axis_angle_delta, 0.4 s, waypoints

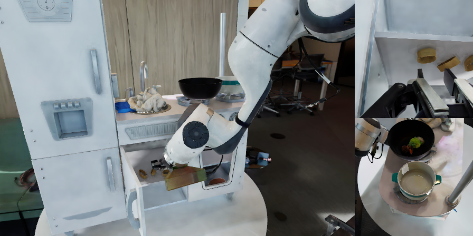R 652 251 230, 73 -7 -68, 11 99 1, 35. Camera 1 543 669, 83 -45 -32, -48 -87 -3

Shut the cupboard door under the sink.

position: -8.5 1.5 8.1; rotation: -0.59 0.66 -0.47 0.7; gripper: 3.5
